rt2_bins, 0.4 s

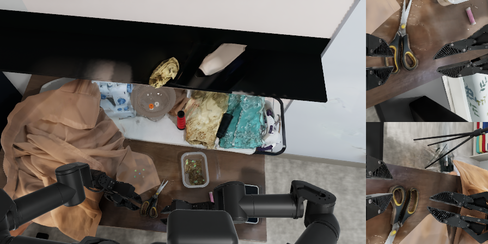R 212 108 59, -4 70 -71, 100 6 0, 24. L 240 219 62, -15 -55 -82, -96 27 -1, 18. Camera -2 40 1281, 46 3 -89, 10 -99 2

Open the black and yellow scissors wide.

0 125 139 127 128 128 128 197 121 128 124 127 127 127 212
